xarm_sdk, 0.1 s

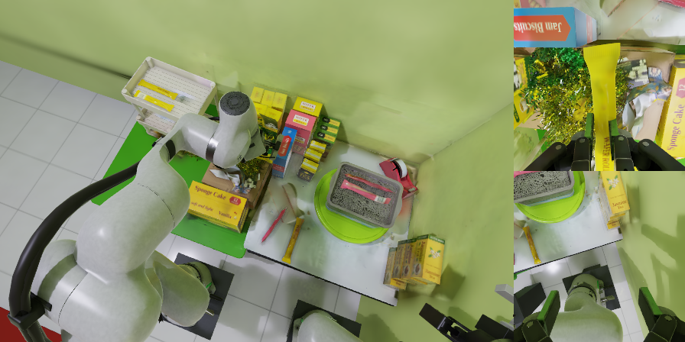R 149 -369 507, 25 -7 -97, -26 -96 0, 91. L 476 187 271, 13 -3 -99, -99 -2 -13, 20. Camera 107 26 1134, 33 12 -93, 34 -94 0
right.set_servo_cartesian([149.2, -368.6, 506.5, 179.9, -15.2, -15.2])
right.set_gripper_position(850)
left.set_servo_cartesian([476.2, 187.2, 271.0, -172.7, -1.7, -88.9])
left.set_gripper_position(191)

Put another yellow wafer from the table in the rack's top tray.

right.set_servo_cartesian([149.3, -368.6, 506.5, 179.9, -15.1, -15.2])
left.set_servo_cartesian([493.3, 236.2, 284.0, -173.8, -0.2, -90.3])
left.set_gripper_position(188)
